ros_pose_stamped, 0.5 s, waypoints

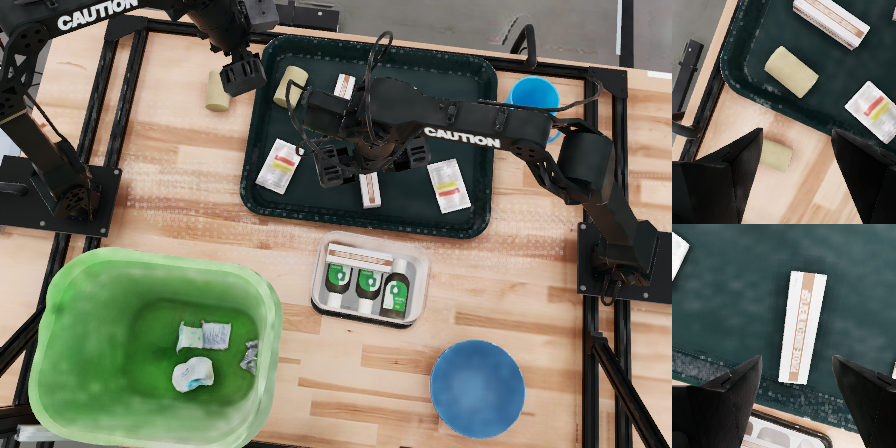R 101 -31 74, 2 0 -100, 35 -94 1, 52. L 240 188 162, 12 -20 -97, -92 -39 -3, 48. Camera -222 -1 953, 25 2 -97, 12 -99 1
right_pose: {position: {x: 0.1011, y: -0.0305, z: 0.0737}, orientation: {x: 0.984, y: 0.176, z: 0.010, w: 0.001}}
right_gripper: {position: 0.0515}
left_pose: {position: {x: 0.2395, y: 0.1877, z: 0.1622}, orientation: {x: 0.827, y: -0.549, z: 0.107, w: 0.051}}
left_gripper: {position: 0.0484}

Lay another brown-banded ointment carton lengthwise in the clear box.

right_pose: {position: {x: 0.1134, y: -0.0330, z: 0.0638}, orientation: {x: 0.993, y: 0.114, z: -0.003, w: 0.000}}
right_gripper: {position: 0.0521}
left_pose: {position: {x: 0.2395, y: 0.1877, z: 0.1623}, orientation: {x: 0.827, y: -0.549, z: 0.107, w: 0.052}}
left_gripper: {position: 0.0479}
